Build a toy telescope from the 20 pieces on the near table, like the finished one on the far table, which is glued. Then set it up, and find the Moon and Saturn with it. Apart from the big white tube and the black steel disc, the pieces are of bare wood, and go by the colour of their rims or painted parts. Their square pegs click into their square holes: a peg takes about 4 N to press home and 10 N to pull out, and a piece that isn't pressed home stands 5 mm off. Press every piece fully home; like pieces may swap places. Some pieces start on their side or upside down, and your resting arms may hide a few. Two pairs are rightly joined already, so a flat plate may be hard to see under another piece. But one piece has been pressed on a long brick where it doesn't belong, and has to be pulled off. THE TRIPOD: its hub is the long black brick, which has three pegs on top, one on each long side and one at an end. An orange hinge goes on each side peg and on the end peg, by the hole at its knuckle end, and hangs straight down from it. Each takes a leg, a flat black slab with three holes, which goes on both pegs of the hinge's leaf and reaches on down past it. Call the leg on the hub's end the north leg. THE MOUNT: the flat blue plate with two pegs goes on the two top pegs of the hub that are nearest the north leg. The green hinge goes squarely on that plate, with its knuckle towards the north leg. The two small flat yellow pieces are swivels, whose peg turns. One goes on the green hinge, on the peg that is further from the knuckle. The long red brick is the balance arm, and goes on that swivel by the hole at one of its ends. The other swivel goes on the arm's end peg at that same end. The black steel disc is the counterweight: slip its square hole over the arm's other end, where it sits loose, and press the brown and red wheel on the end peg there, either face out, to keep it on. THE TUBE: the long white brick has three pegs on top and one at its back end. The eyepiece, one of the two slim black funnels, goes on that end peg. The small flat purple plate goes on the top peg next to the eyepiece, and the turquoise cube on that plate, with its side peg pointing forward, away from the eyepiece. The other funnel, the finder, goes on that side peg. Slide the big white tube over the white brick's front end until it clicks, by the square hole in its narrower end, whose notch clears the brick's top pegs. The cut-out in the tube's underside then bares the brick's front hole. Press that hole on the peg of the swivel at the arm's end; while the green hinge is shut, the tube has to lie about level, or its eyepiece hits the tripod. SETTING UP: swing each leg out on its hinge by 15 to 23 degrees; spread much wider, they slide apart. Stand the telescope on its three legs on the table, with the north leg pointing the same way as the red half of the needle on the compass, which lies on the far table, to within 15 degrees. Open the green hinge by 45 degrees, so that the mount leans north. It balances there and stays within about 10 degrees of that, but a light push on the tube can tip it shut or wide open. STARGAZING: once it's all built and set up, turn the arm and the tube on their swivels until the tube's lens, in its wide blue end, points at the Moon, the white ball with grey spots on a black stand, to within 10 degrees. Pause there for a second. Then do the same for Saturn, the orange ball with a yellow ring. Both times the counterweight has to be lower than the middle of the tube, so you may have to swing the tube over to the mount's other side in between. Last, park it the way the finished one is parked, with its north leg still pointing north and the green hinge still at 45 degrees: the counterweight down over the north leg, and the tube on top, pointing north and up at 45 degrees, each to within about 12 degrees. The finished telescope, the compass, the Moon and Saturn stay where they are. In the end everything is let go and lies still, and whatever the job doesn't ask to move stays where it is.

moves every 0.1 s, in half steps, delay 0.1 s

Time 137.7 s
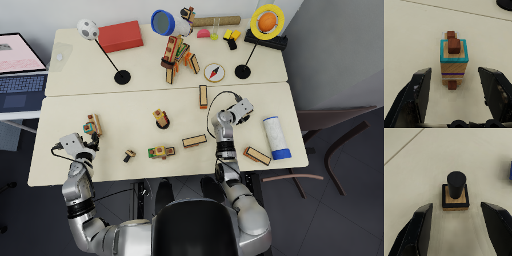C574 R555669320574550545553500415048e527642255 L398655290468550580593500537047e425634212

hold
hold
hold
R512514505 L495516516
R521528511 L490534531
R523530513 L484542531
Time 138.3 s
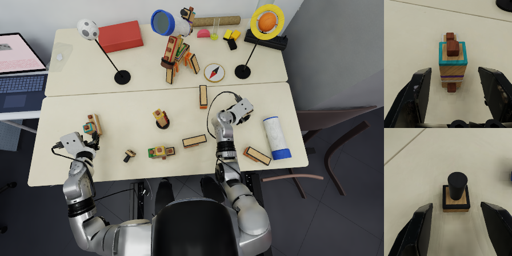C574 R556670320574549546553499415048e528641255 L397656292468549581593500536047e425635213

R517524513 L485544521
R510516509 L489532511
R506510504 L494522506
R502504504502502502492 L498512502498500500492
R500498504502502502492 L500506500498500500492
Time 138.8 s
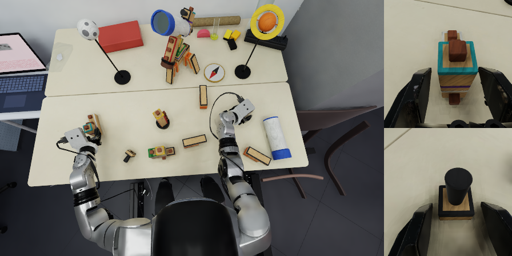C574 R559675322574549545553498415047e529638258 L395662296468550580593500537046e425636218

R500496504502502502495 L500502500500500500495
R498494504
R498494504
R500496502
R500498502500500500480 L500502500498500498479
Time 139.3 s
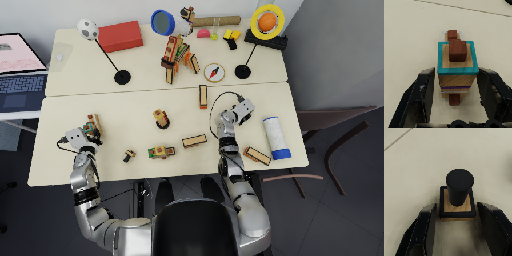C574 R559675322574550545553499415041e529638259 L395662296468550580593501537040e425636219

R500498502500500500480 L500502500498500498479
R500500500500500500488 L500502500500500500488
R500500498500500500490 L502502498500500500489
R500500500500500500490 L502502500500500500489
R500502498498500500490 L502502500
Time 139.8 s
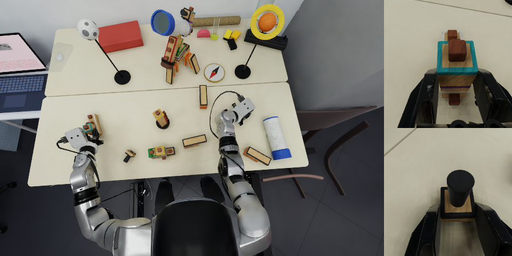C574 R559674323574549546553500415031e529637259 L395662296468550581593500537031e425636219

R498506496
R500500500
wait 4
R500494502502500500490 L500490500
R498490502502498502490 L500478500
R498480508508494506490 L500440496502500502490
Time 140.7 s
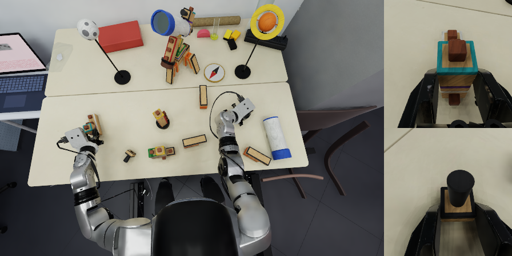C574 R559674322574550545553500415031e530638259 L395662296468551580593501537031e425636218

R497476512513490513490 L498404496506500504490
R493474526525480521490 L505374480519508523490
R486476535536472528490 L516368463530514538490
R478472537542464531490 L533376456541518550490
R474464533544462531490 L542368464553522557490
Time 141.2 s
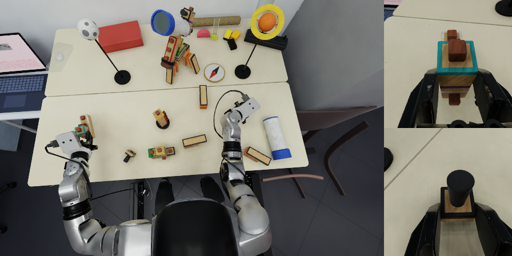C574 R558670326561550561561519423031e531643254 L397648289467544584594511532031e424632210

R464452526542460529490 L548378467555522561490
R457446520543458527490 L554386467552522565490
R447440509543456527490 L564396470550524565490
R440436503541456524490 L572408470548524565490
R430430492541454524490 L584420475546524565490
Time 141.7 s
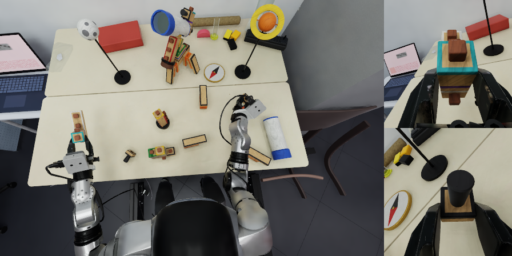C574 R551661330530536588572552454031e535648246 L408629281472500596588539526031e431635195

R425430482539452522490 L591432477544524565490
R422428467537450522490 L601444480544526565490
R416426459537448524490 L605452482542526563490
R415424447535448524490 L609466488541524560490
R414424437533448524490 L615472491541522560490
